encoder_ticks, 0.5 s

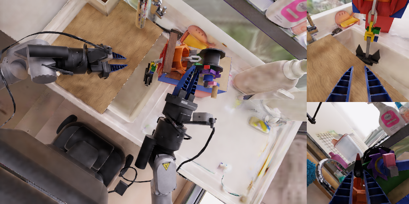R joints 0 -38 21 -134 50 25 26, 466 -155 272, 95 23 21, 32 -70 -64, 20. L joints -6 36 -19 -124 42 45 101, 415 63 67, 63 -62 -47, -70 -71 0, 23. Camera 249 -71 743, 15 -8 -98, 56 -81 15
2046,1617,2286,528,2619,2337,2339,20,1974,2460,1834,639,2527,2558,3202,23

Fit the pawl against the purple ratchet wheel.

2032,1663,2293,475,2468,2434,2383,0,1974,2460,1834,639,2527,2558,3202,23
